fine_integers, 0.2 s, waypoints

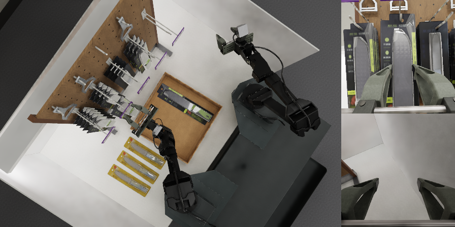R 288 -433 272, 75 -35 -56, -48 -87 -9, 68. L 432 96 361, 91 0 42, 1 -100 -1, 38. Camera 251 54 1436, 3 -4 -100, -82 -57 0
28771,-43340,27229,25486,-7164,13859,6842,43166,9639,36083,-16837,76,-26408,3816

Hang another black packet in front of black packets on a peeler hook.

28774,-43328,27221,25487,-7176,13876,6860,44616,9809,35855,-16571,11,-26645,0
